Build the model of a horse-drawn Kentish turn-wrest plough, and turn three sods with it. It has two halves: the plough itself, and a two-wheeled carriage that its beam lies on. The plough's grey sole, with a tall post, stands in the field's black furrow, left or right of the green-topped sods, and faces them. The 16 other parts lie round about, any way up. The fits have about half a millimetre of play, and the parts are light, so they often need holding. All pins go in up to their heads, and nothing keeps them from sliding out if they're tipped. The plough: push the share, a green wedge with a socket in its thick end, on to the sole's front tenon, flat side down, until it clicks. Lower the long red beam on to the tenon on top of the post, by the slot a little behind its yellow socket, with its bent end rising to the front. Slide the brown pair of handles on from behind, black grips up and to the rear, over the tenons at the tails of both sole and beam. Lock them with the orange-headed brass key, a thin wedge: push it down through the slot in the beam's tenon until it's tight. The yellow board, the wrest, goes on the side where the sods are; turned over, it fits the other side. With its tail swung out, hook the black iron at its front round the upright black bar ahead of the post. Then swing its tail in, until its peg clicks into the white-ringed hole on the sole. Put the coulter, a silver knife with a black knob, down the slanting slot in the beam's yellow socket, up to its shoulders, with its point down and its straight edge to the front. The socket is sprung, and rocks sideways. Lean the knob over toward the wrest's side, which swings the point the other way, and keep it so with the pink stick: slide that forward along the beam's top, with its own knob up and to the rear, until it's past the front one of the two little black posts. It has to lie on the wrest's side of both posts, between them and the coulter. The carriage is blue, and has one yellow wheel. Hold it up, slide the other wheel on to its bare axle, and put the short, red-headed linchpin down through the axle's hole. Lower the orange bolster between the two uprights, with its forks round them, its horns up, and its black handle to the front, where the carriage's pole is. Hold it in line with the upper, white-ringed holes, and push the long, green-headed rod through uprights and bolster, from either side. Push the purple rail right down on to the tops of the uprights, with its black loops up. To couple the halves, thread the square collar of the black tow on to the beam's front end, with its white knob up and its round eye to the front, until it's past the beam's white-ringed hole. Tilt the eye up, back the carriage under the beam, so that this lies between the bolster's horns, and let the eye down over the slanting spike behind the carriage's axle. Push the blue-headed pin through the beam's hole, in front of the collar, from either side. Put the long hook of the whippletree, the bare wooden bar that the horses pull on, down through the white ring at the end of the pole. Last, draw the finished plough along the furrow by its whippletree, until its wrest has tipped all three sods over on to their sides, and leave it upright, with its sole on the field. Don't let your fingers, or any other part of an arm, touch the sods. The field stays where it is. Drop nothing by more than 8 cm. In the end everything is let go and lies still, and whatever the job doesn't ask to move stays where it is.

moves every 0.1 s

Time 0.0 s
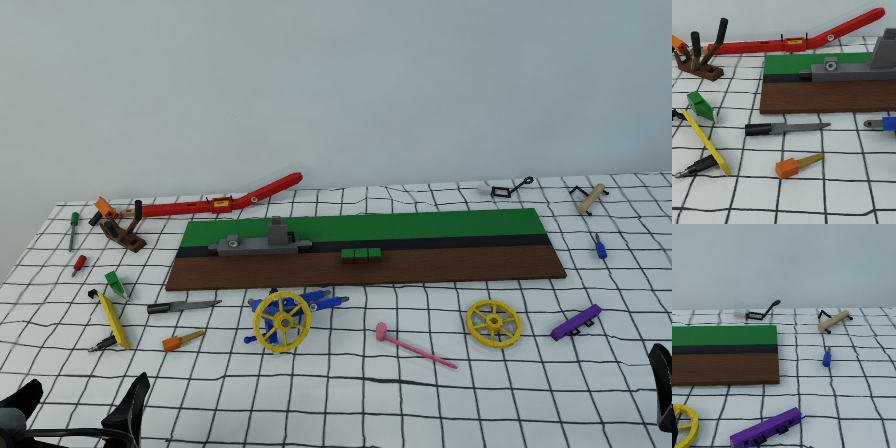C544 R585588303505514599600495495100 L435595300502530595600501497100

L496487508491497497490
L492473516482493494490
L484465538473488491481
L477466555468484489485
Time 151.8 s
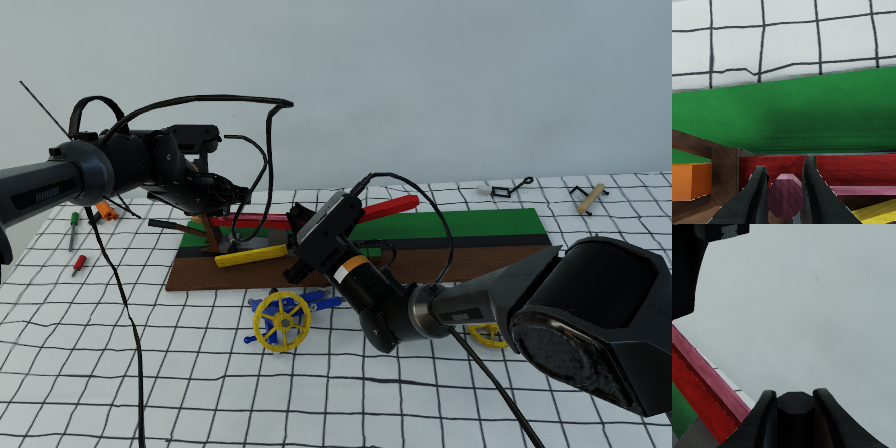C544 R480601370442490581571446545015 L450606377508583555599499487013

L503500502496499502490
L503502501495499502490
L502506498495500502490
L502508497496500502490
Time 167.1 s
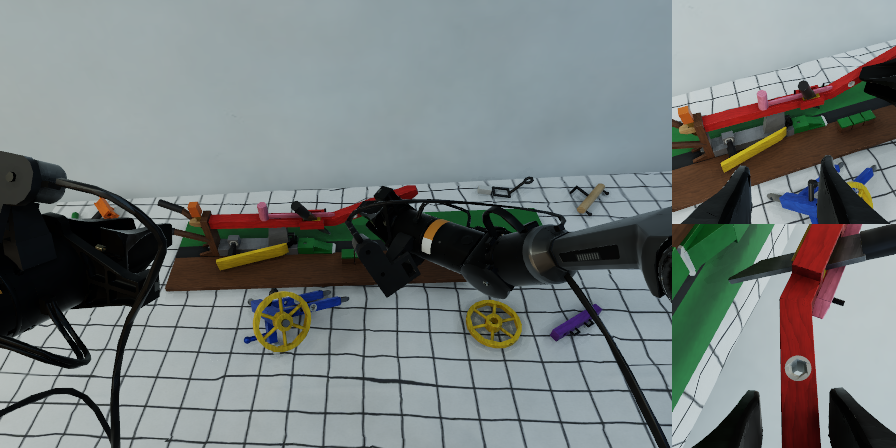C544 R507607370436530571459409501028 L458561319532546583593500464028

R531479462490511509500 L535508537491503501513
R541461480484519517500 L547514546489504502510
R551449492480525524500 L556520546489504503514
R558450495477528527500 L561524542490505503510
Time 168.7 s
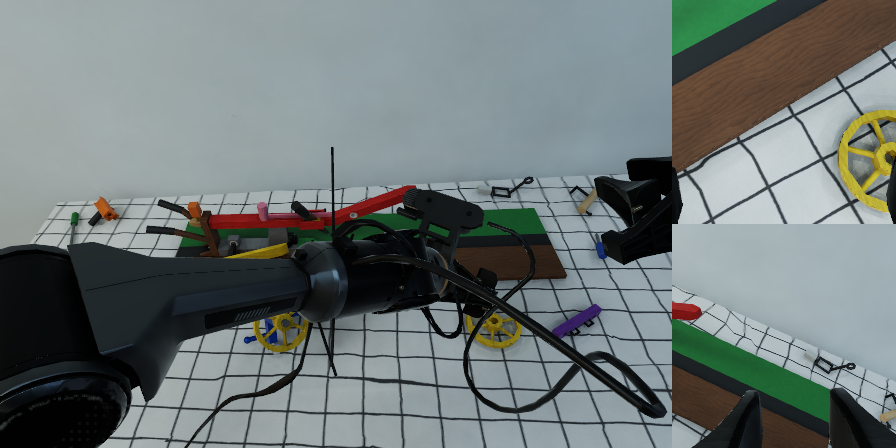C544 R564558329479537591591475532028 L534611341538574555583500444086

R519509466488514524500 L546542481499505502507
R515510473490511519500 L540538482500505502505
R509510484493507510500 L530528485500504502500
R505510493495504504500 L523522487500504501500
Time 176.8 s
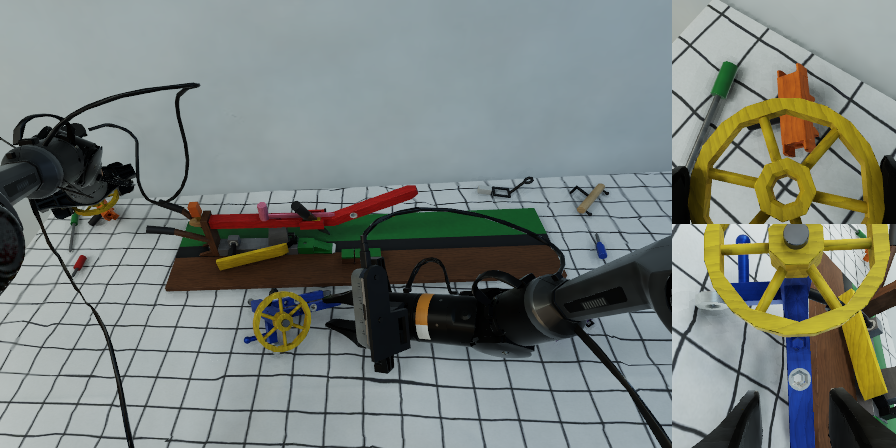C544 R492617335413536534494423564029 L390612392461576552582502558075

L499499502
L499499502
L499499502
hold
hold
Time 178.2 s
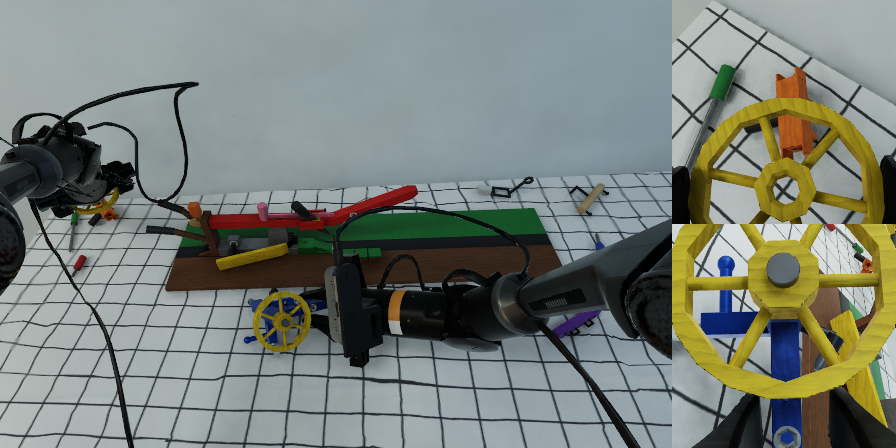C544 R483617337412534533494422562029 L390612393461575553582502558075

R502507504498502498500
R502507504498502499500
R501507503498502499500
R501506502
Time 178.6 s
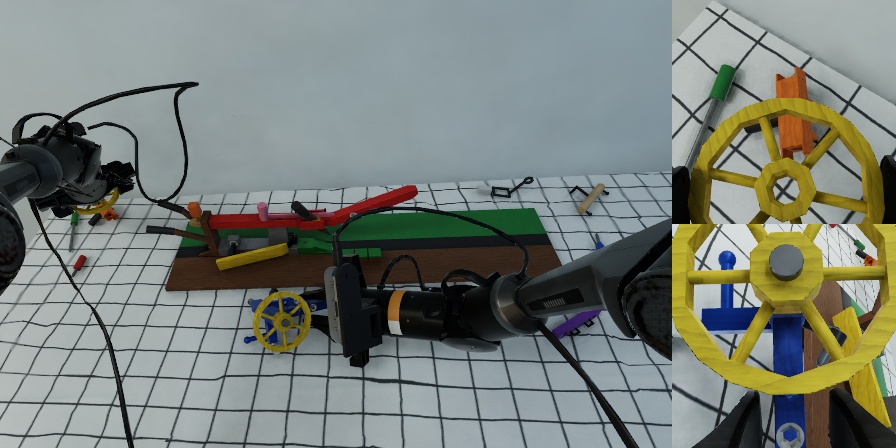C544 R484618338412535534494422563029 L390612393461575553582502558075

R501504502
R501503501499501499477
R500501501499500500477
R500501500500500500490
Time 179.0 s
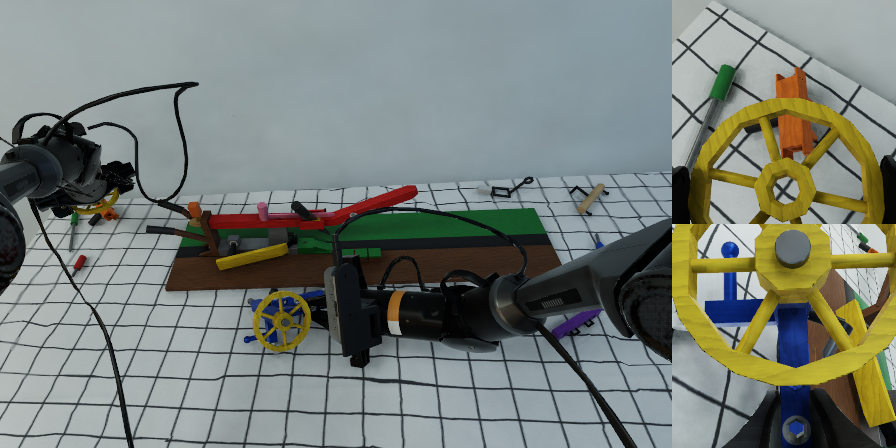C544 R484619338413535534494423563012 L390612393461575553582502558075

R500500500500500500495
R500500500500500500495
R500500500500500500494
hold
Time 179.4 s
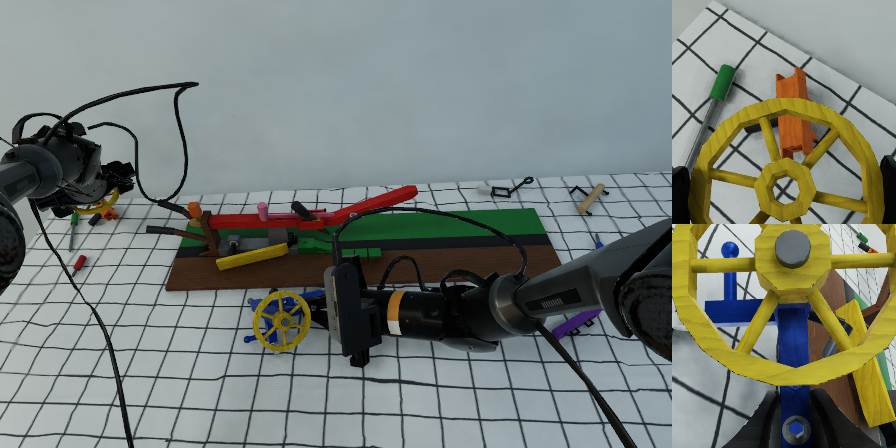C544 R484619338413535534494423563012 L390612393461575553582502558075

hold
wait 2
R501488501 L506495488499496494490
R501475502 L513491476498493487490
R504453508500505504490 L527483457497490478490
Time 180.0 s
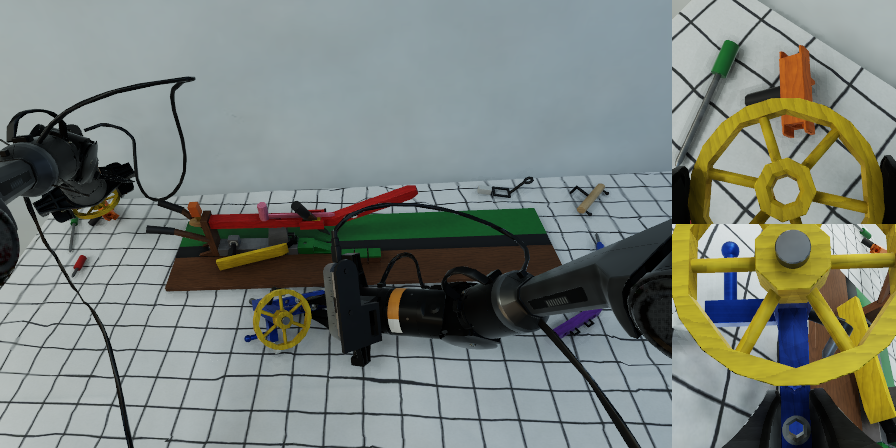C544 R484618338414538535493424565012 L392612388465580549578496562075

R506432515503509508490 L538476446498488472490
R509414519504512514490 L548474442498489468490
R512407521504514517490 L554475443498491467490
R520407521500517520490 L560482445496494466490
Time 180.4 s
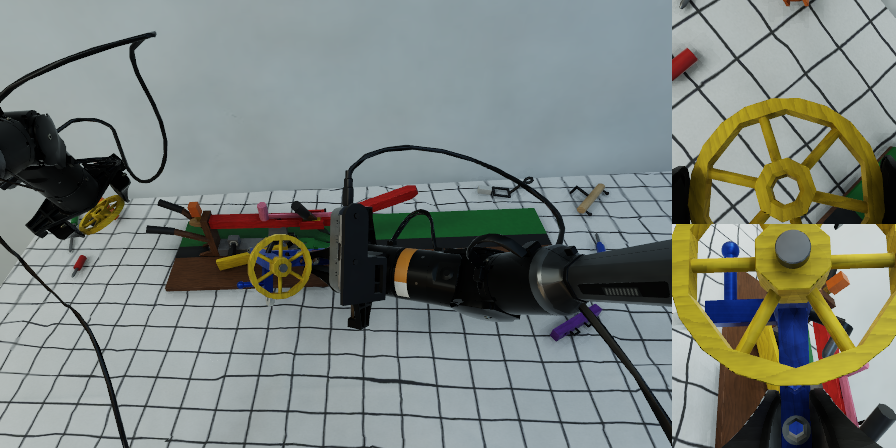C544 R487595343416528546509423564012 L408603370489589544564473572075

R526409521497520522490 L563488446495495465490
R534423524489523524490 L567496447493496463490
R538436527482526526490 L569501449491496462490
R540456529476527526490 L570504451489496460490
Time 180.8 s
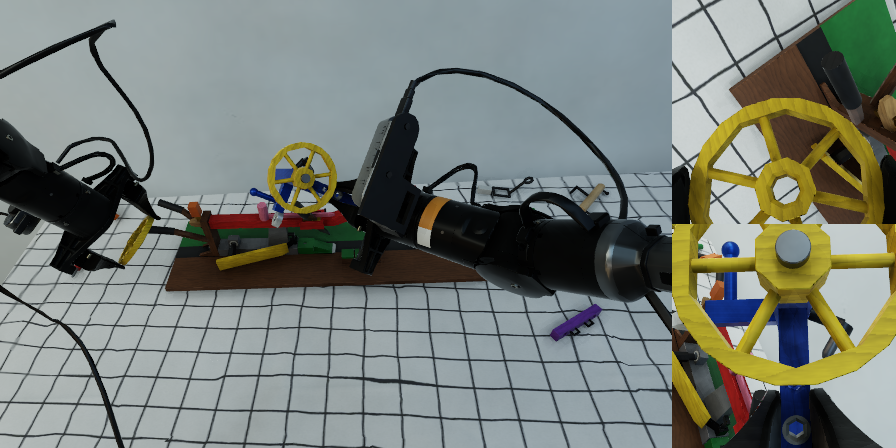C544 R497575351426519565543439567012 L429602353524590536543457579075

R539471528473526525490 L571505453488496459490
R536482523471524525490 L569499458489496458490
R534488519471523526490 L567491462490495457490
R530490513472523527490 L559484471493495461490
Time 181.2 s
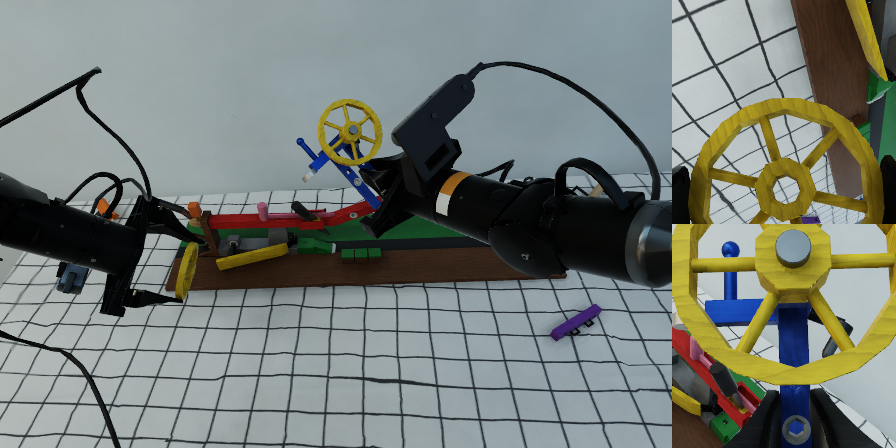C544 R508575359442529576574479564012 L451602340561574528516454587075

R528490509473522528490 L552480478495495466490
R525491504473520528490 L540484487498497479490
R523492501472519528490 L532490493500499489490
R517491497473518529490 L521495495501501496490
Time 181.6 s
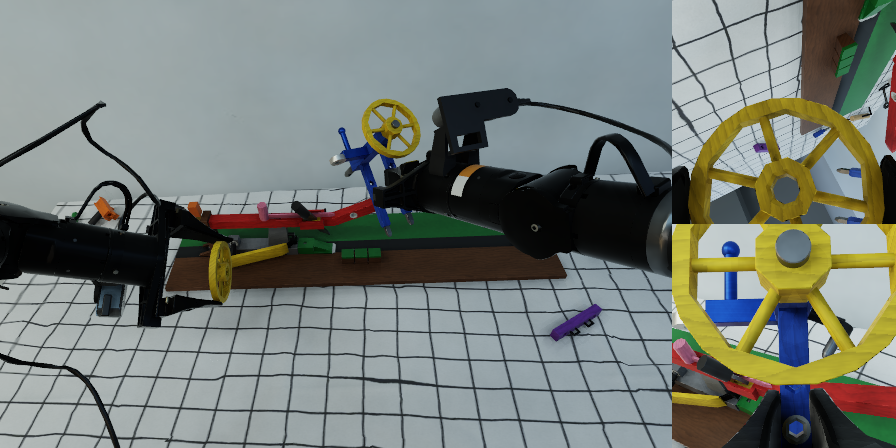C544 R516579360452543577588522542012 L462597336575560529501455589075

R513490494474518530490 L512498496
R508488491474517530490 L505499497
R505487489473516530490 L504499497
R501485485473514530490 L504499497
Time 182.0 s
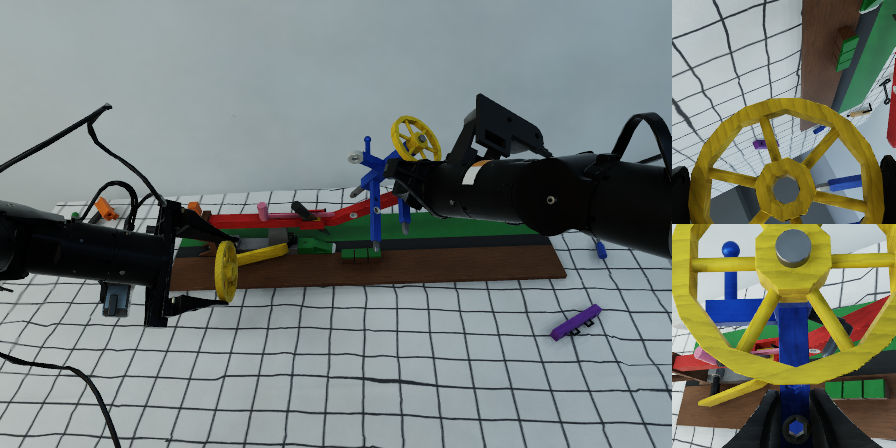C544 R518582356452555569580559509012 L464597336575559529501455589075

R498484483473514531490 L504499497
R494481480472513531490 L503499498
R491478478472512531490 L502499499
R488474476472510531490
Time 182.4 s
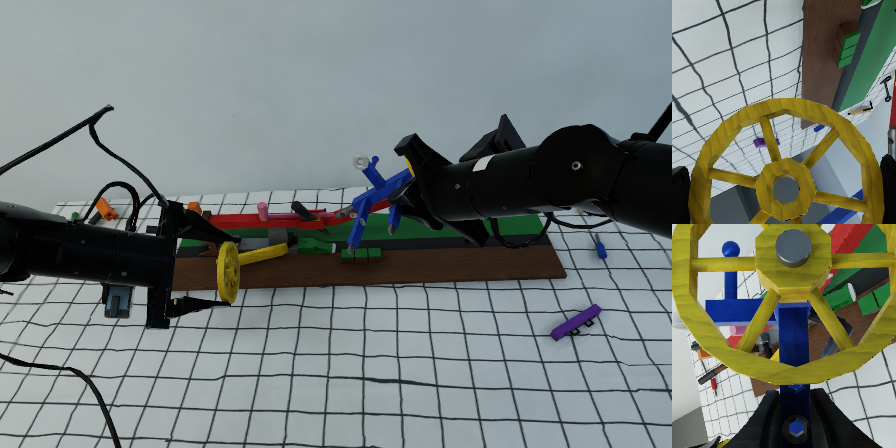C544 R516581348443561556555578471012 L464597335575559529501455589075

R486471474472509532490
R483465472471507532490
R482461470471505532490
R480465472469503530490
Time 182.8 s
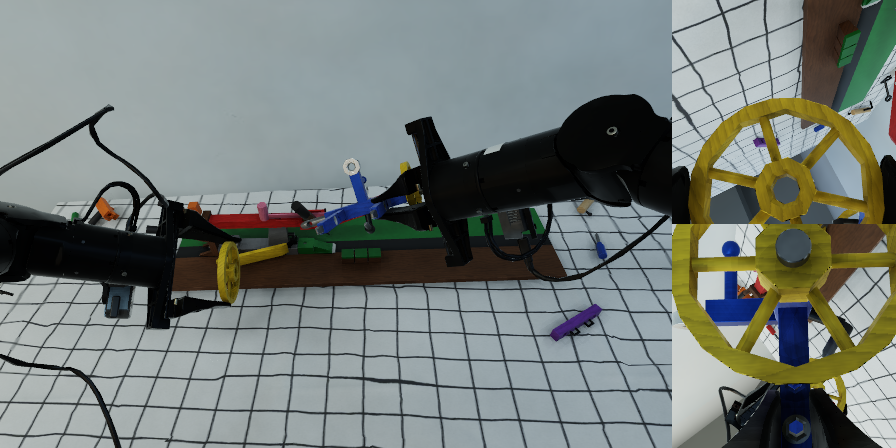C544 R509574338428557540524574438012 L464597335575559529501455589075

R479471474468502528490
R477494484465502523490
R476516493462502518490
R479531500463502513490
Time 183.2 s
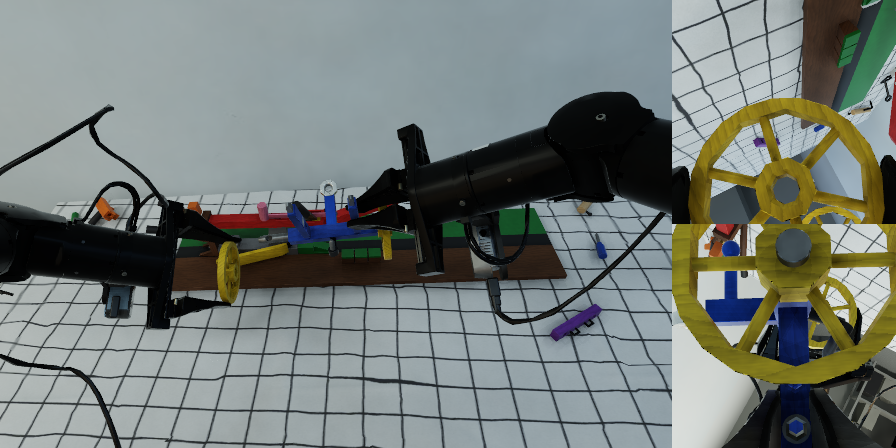C544 R501576333416551521505545411012 L464597335575559529501455589075

R483535502466502510490
R488525503475501508490
R491515502482501506490
R495503501491500505490
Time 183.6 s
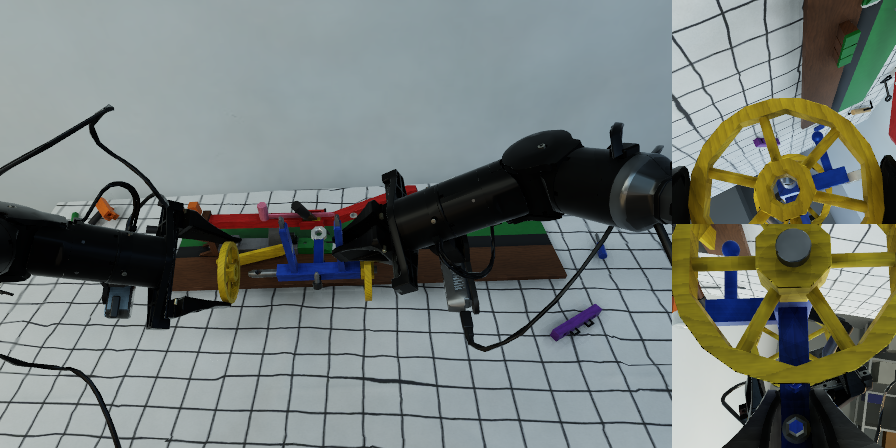C544 R497587334414550509500517402012 L464597335575559529501455589075

R498495501497500504490
R499491500500499503490
R500491500
R500491500
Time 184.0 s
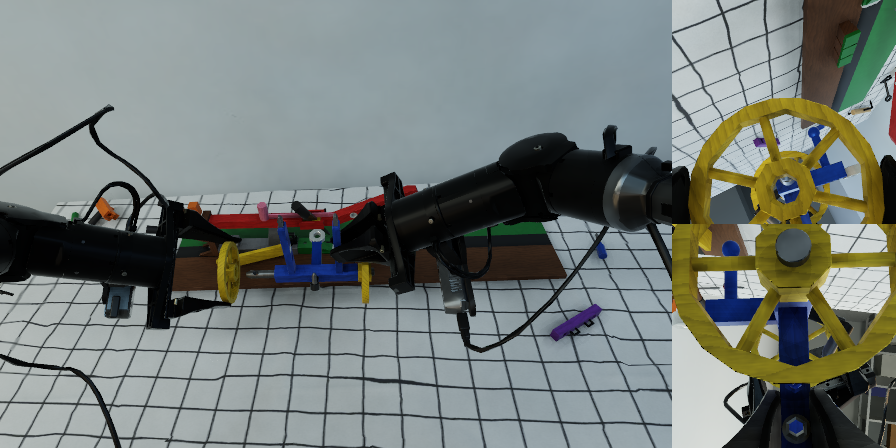C544 R497587334413549508500515401012 L464597335575559529501455589075

R500492500
R500493500
R500495500
R500497499
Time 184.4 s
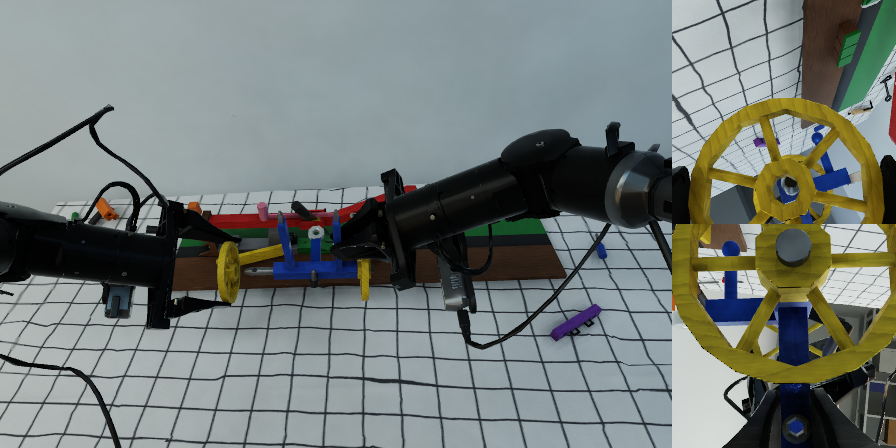C544 R497586334413548507500515401012 L464597335575559529501455589075

R500498500
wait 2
L501502502
L502503504
L502503504
L501503503
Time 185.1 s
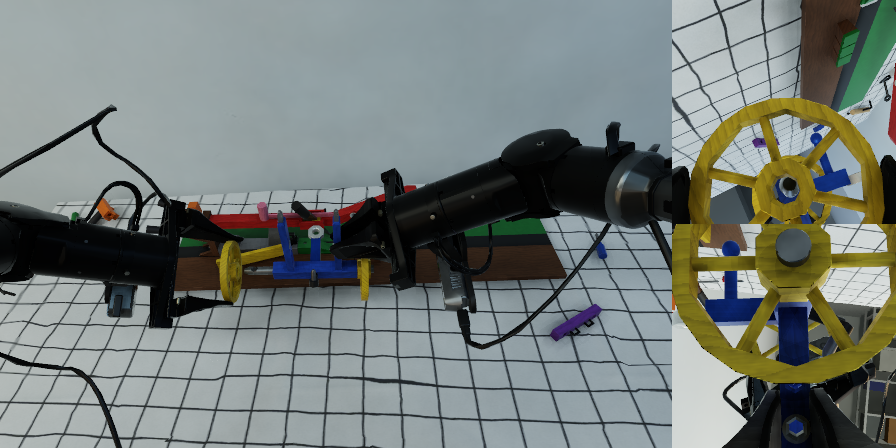C544 R497586334413548507500515401012 L465597336575559529501454589075

L500503503
L500503502
L500503502
L499503502
L499502502
L499501502
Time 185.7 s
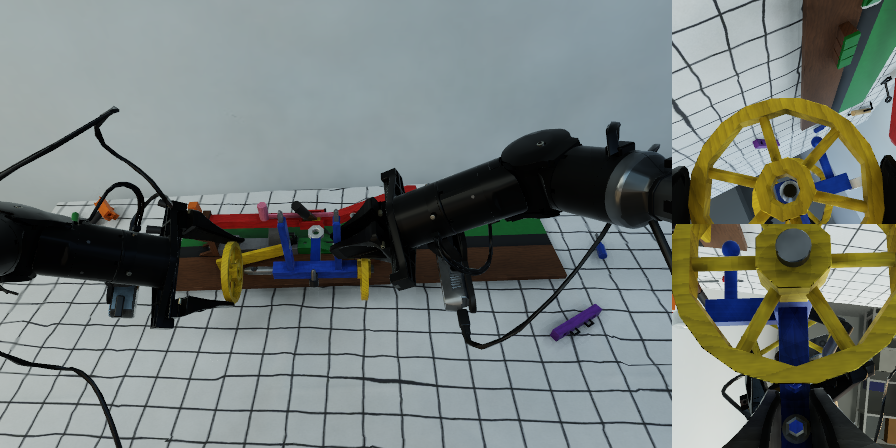C544 R497586334413548507500515401012 L465598336575559529501455589075

hold
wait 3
L503500500500500499490
L506500500
L507500500
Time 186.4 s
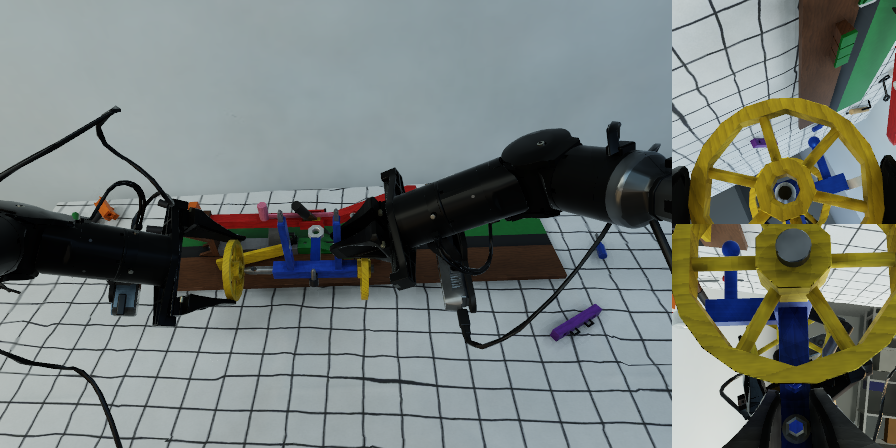C544 R497586334413548507500515401012 L466597337576558529501454589075

L508501499
L509501499
L509501499
L509501498
